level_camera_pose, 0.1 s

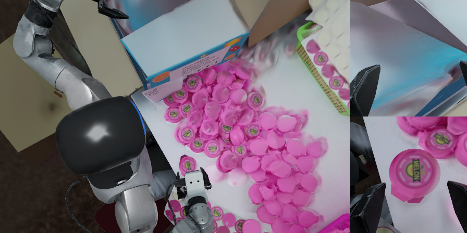R 45 891 -18, -14 68 72, 98 2 17, 64. L -129 699 429, 79 61 -6, -5 -3 -100, 82. Camera 938, 0 99 17, 100 0 0
R511723245486568572598502517064 L468675357579561494495497400082

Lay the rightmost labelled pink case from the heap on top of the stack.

R513718241486567573598502518065
